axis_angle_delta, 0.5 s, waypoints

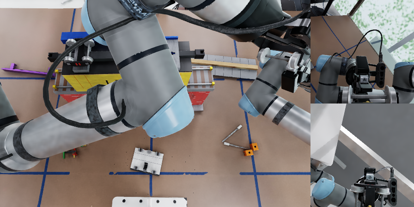R 407 -287 483, -15 72 68, 75 -36 55, 24. L 401 -246 516, 3 -79 -61, -61 -50 62, 76. Camera 188 -17 806, 35 -1 -94, -1 -100 1

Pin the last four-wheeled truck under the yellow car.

right position: 9.5 6.2 -13.1; rotation: -0.71 -0.09 -0.69 38.4; gripper: 2.4
left position: 8.5 13.4 -9.9; rotation: 0.78 0.30 0.55 43.9; gripper: 3.6
